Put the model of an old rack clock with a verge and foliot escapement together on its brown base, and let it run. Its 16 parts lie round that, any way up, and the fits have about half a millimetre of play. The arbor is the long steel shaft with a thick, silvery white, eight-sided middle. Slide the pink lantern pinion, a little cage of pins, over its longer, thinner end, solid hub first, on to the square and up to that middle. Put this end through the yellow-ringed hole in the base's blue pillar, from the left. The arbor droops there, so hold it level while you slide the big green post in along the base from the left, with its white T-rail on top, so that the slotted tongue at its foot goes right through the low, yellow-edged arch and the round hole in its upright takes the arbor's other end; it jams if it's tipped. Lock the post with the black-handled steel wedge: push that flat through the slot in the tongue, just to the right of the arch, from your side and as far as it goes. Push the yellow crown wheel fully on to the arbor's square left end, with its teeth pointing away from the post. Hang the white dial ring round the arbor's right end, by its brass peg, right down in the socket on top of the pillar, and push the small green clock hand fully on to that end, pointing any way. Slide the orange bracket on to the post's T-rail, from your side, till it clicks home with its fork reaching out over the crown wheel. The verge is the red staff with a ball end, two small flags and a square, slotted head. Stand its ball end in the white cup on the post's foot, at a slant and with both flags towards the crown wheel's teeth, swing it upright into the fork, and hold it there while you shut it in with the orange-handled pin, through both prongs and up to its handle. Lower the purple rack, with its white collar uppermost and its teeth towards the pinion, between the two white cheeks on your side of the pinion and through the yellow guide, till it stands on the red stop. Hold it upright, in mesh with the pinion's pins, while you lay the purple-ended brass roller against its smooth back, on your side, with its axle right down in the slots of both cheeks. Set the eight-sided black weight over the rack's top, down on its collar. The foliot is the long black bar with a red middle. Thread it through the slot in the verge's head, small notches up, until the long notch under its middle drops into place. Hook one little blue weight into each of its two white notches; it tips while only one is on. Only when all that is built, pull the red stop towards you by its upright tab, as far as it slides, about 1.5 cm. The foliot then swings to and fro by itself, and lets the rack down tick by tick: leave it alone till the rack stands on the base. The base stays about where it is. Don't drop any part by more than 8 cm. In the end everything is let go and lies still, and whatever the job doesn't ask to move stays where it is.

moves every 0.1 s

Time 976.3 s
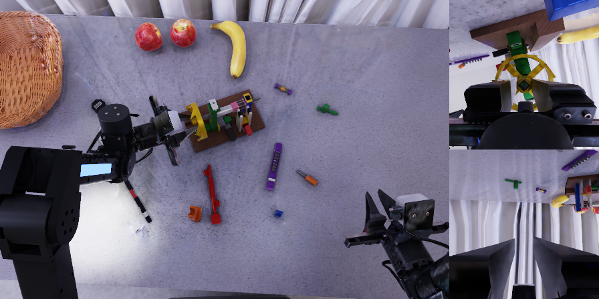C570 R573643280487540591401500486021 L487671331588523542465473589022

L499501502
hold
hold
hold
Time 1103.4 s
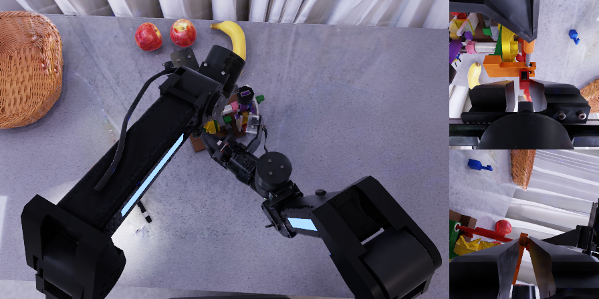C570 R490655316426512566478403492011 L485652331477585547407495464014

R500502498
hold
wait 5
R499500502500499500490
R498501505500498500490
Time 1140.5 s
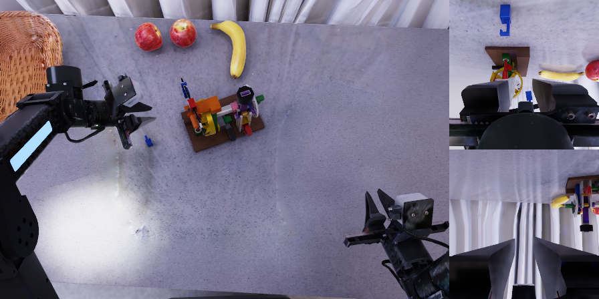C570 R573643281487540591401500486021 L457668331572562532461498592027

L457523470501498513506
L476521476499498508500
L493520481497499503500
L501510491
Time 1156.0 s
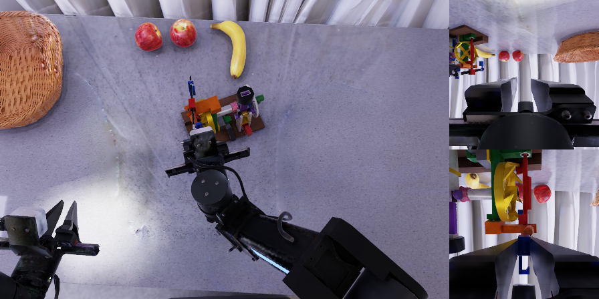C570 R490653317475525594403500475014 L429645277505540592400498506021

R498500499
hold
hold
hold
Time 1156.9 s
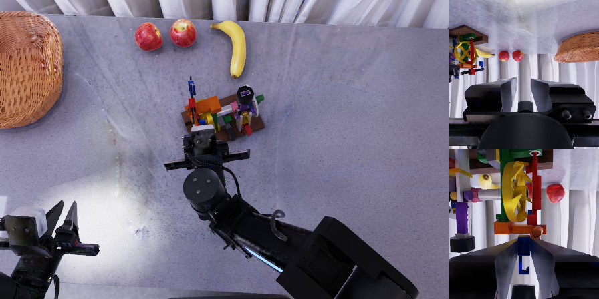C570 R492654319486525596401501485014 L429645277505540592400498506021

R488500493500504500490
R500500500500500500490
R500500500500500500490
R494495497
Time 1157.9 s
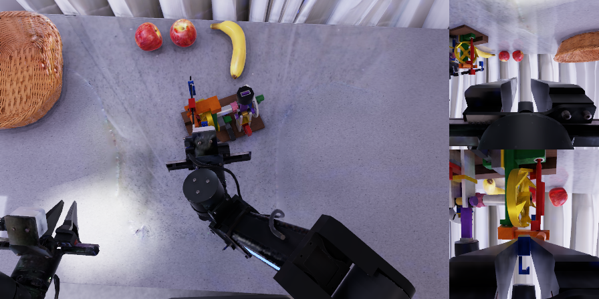C570 R493655319488526596401501487014 L429645277505540592400498506021

R499497501
R500498500
hold
hold
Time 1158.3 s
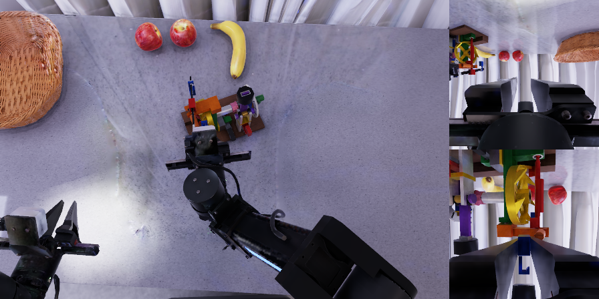C570 R493655319487526596401500486014 L429645277505540592400498506021

hold
hold
R503500500
R506500499
R509499499
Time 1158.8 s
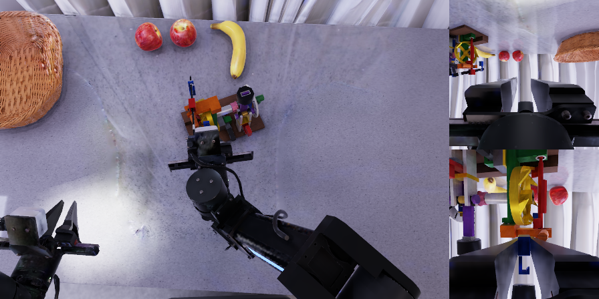C570 R494655319487526596401501486014 L429645277505540592400498506021

R510499498501499500490
R510499499501495501490
R509498500501492501490
R508496502501487501490
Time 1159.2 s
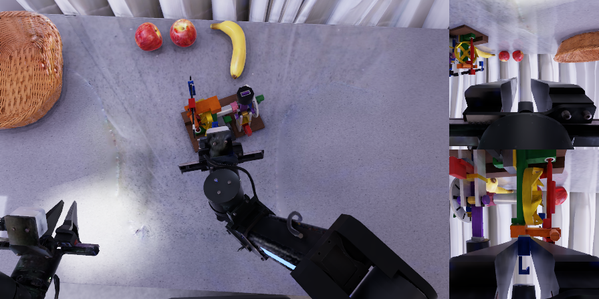C570 R499655318481526595402500480014 L429645277505540592400498506021

R507496503502483500490
R508497504502482500490
R508497503502482500490
R507497502501481500490
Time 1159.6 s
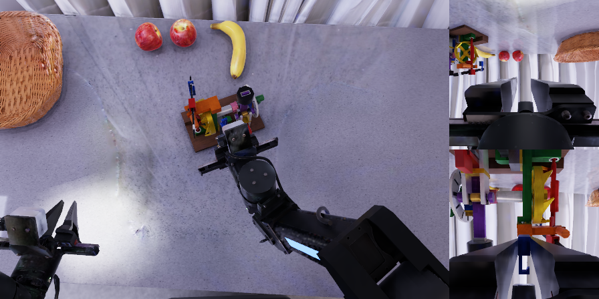C570 R504654321462525589408500460014 L429645277505540592400498506021

R507497502501481500490
R508498501501481500490
R508498501502481500490
R508498501502483500490
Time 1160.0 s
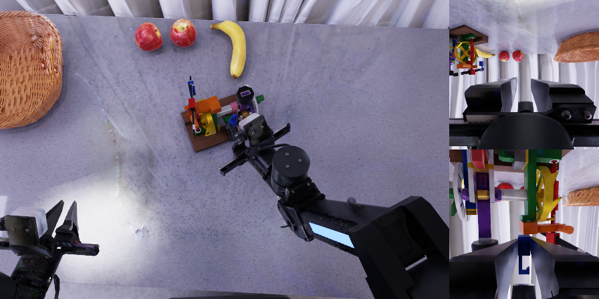C570 R508654322443524579419500441014 L429645277505540592400498506021

R507498501501484500490
R507499502501487500490
R508501502500489500490
R504503501499493500490
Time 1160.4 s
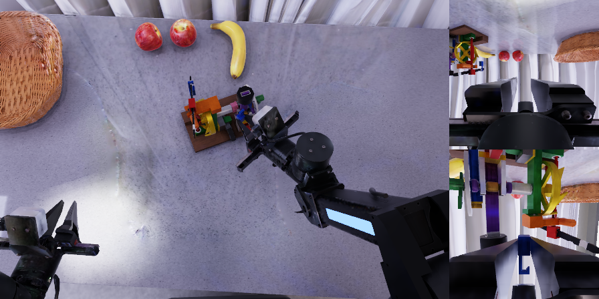C570 R512652324432521570428501431014 L429645277505540592400498506021

R500504499499496500490
R497504497
R498504498
R499503499
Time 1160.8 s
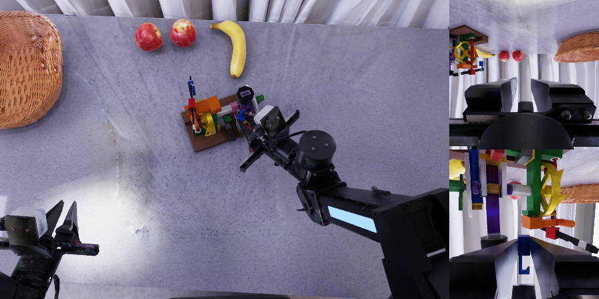C570 R512653324431522569429500429014 L429645277505540592400498506021

R498502499
hold
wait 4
L500496507493497495500
L501492514485493490500
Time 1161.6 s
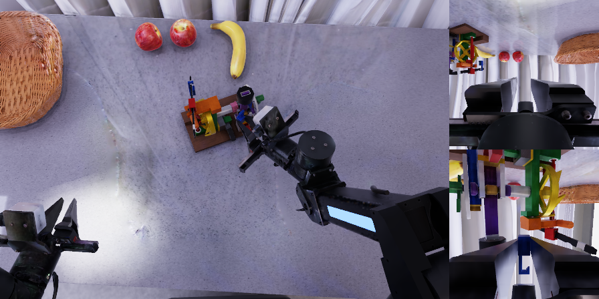C570 R512653324431522569430500429014 L430644278505541591400500506021

L507483528480492488500
L514481536477493489500
L523482544478494492500
L530487546479494495500
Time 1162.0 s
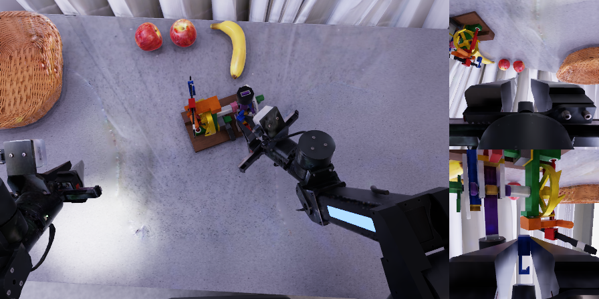C570 R512653324431522569430500429014 L437635295506564576401514496021

L537496545480495498500
L540501544482495501500
L545509539483495503505
L548512535485495505505
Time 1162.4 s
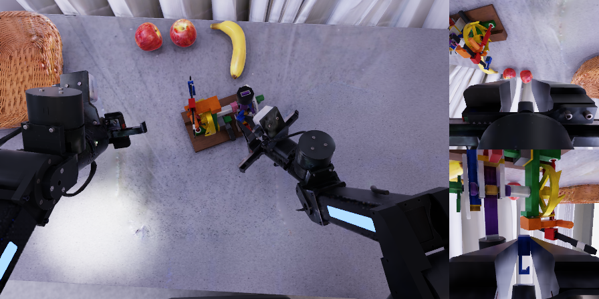C570 R512653324431522568430500429014 L454633313504578562401512491024

L551518529487496507500
L552522525489497508500
L549525519492497508500
L544526515494498507500
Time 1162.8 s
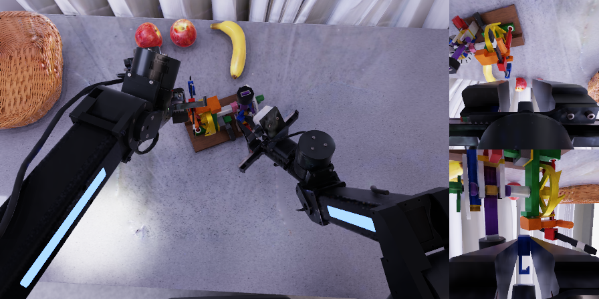C570 R512653324431522568430500429014 L475640324497584553401503489026

L536524512496500505500
L529523510497501504500
L514515505498501503500
L502509501498500502500
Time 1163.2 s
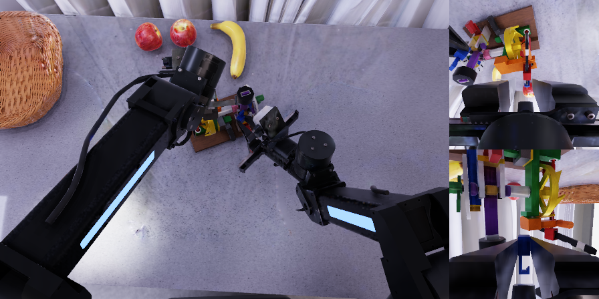C570 R512653324431522568430500429014 L486646327496586552400500492026

L497505500
L496505499
L497506499
L497506499
L497505499
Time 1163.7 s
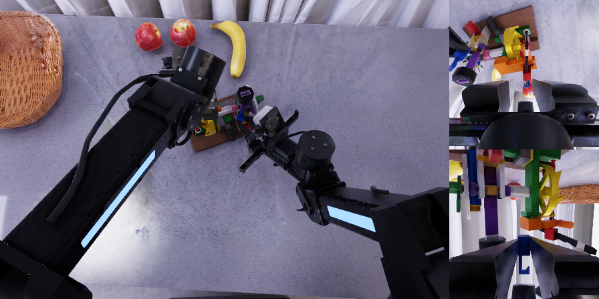C570 R512653324431522568430500429014 L486646327496586551400500492026

L498503499
L499502499
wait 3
L500503503
L500506506501500500500
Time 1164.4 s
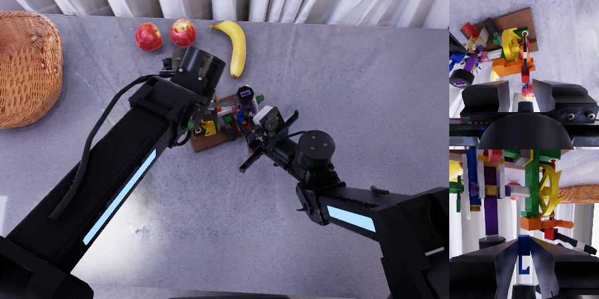C570 R512653324431522568430500429014 L485647327494586550400499491026

L501509508
L501510509
L500510508
L500509507
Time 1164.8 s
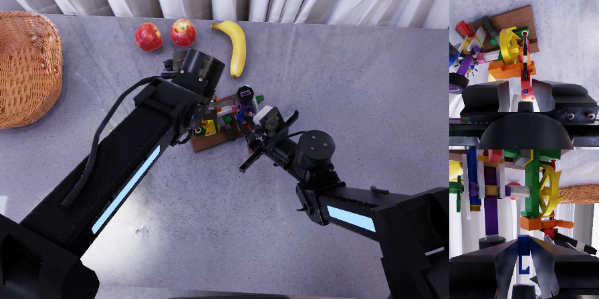C570 R512653324431522568430500429014 L485651330494586551400499490026

L500506505
L500505502500500500500
L500503501
hold
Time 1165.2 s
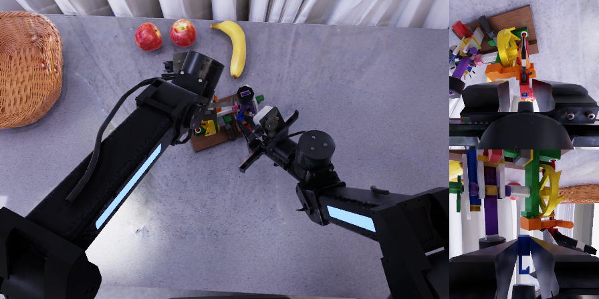C570 R512653324431522568430500429014 L485653330494586550401499490026

hold
hold
hold
L501499501500501500474
L501499501500501500474
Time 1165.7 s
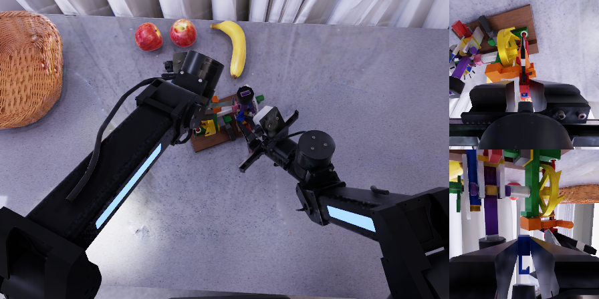C570 R512653324431522568430500429014 L485653330494586550401499490014

L501499500500501500487
L501499500500500500487
L501499500500500500487
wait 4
L499500500500496500490
L498501499500493500490
L497501499500490500490
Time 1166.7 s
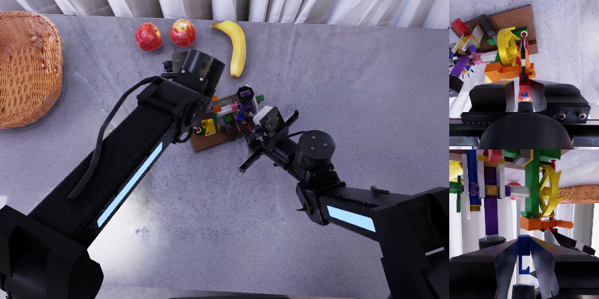C570 R512653324431522568430500429014 L484653331492586550401499486014

L497500499500488501490
L497500499500487501490
L497501499500486501490
L497501498500486501490
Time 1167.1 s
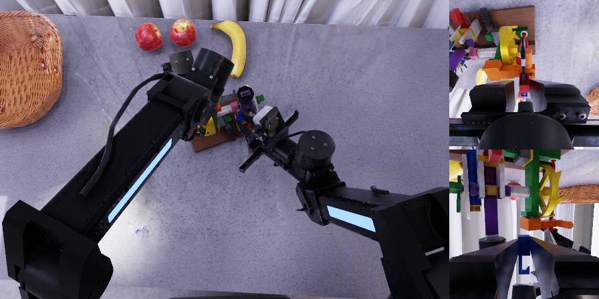C570 R512653324431522568430500429014 L484653331485586548404499472014

L497500498500486501490
L496500498500487500490
L496501498500487500490
L497501498500487501490
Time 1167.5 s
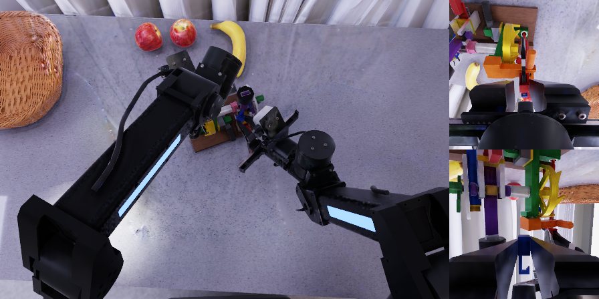C570 R512653324431522568430500429014 L484653330479586546409499460014

L497500498500486501490
L496501498499486501490
L496501498499486501490
L497500497500487501490
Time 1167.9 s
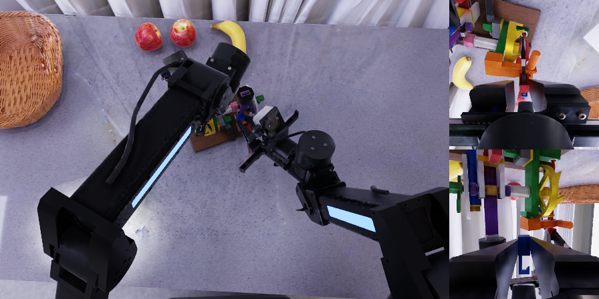C570 R512653324431522568430500429014 L484653331471587541417499444014

L497500497500487501490
L497500497500489501490
L497500498500490501490
L498500498500492501490
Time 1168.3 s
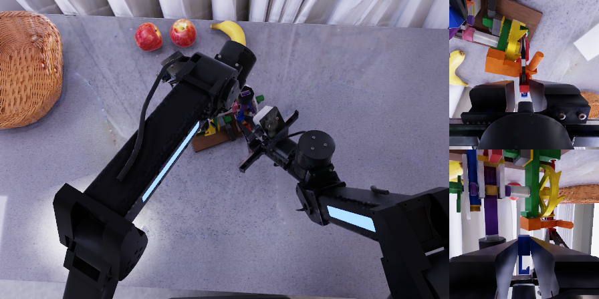C570 R512653324431522568430500429014 L484653330467587537424498436014

L499500499500493501490
L499500499500495501490
L498500499501497501490
hold
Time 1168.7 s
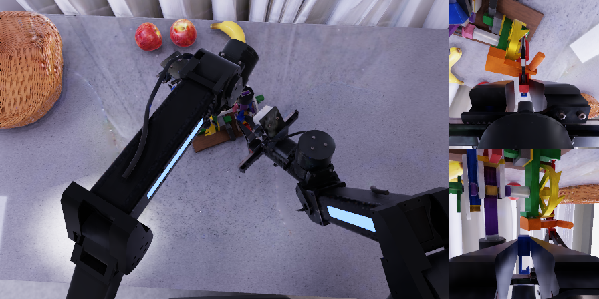C570 R512653324431522568430500429014 L484653330465587535427498431014

hold
hold
hold
hold
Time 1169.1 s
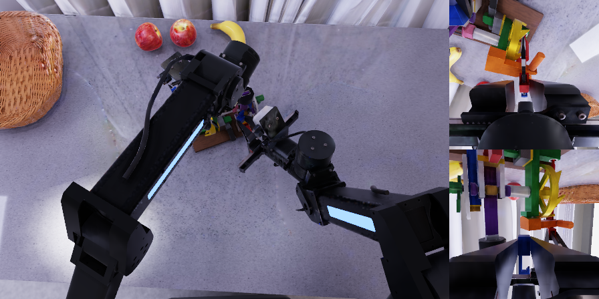C570 R512653324431522568430500429014 L485653330464586536428498431014

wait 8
L500500500
L501500500
L501500500499501500526
L500500500499501500526
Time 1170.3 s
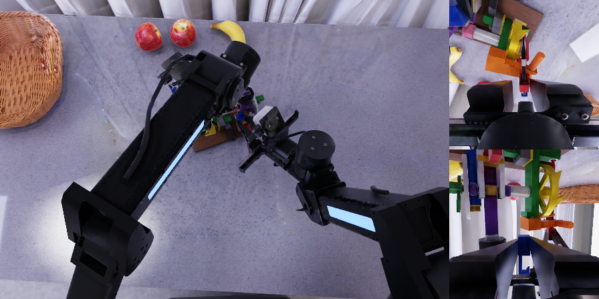C570 R512653324431522568430500429014 L485653330464586536428498431017

L501500500499500500521
L501502499
L500502499
L500502499
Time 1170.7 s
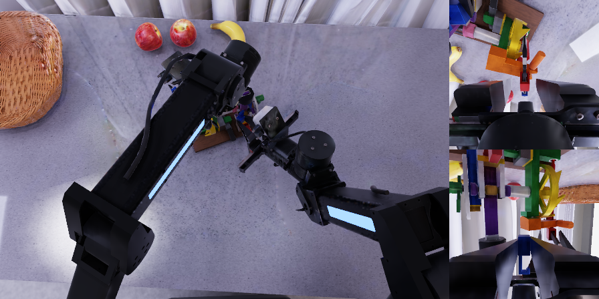C570 R512653324431522568430500429014 L485653330464586536428498431038

L501502499
R488502501499503500490 L505491492498502499500
R476503503498506500490 L510481485496503499500
R466502500499503500490 L499471494499506494500
R465500497500499500490 L489467505502509490500
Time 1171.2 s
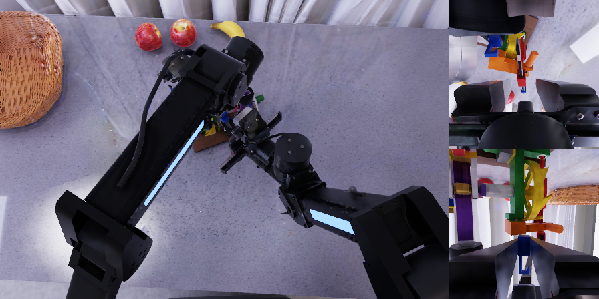C570 R501653323432523569429501430014 L485647327469588535424499435038

R480500498 L468465509505512487500
R494500501 L455462507506513487500
R503501503 L452462497509516489500
R502501502 L452464491511517490500
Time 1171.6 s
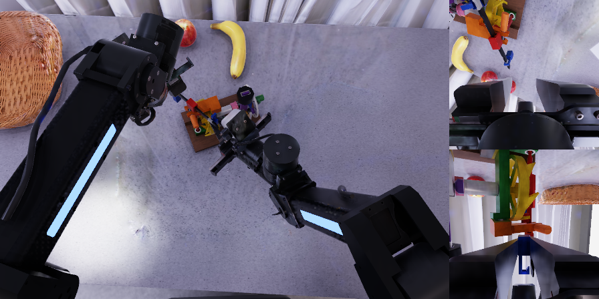C570 R497653323430523568430501428014 L466635326486589543418513445038

R502501502 L453469482514519492500
R502501502 L455472477517519494500
R502500501 L457477469521520498500
L460480465523520501500
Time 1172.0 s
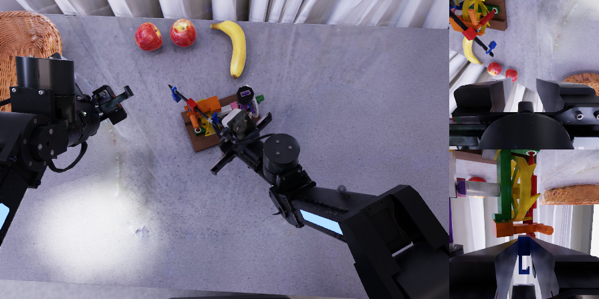C570 R498653323431523569429501429014 L446629313501581558410526465038

L466487460526521505500
L470492457528521509500
L477502453530520513500
L482508452531519517500
